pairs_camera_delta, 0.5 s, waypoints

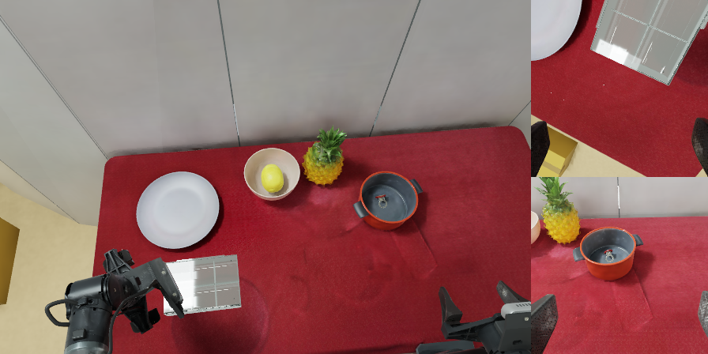R 375 207 736, -7 -58 81, 100 -9 2, 100. L -256 227 833, 1 20 98, 49 85 -18, 100. Camera 1024, -2 -45 -89

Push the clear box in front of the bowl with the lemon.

L: position x=-22 y=+29 z=+115 rotation rx=-15.6 ry=+9.0 rz=+21.8
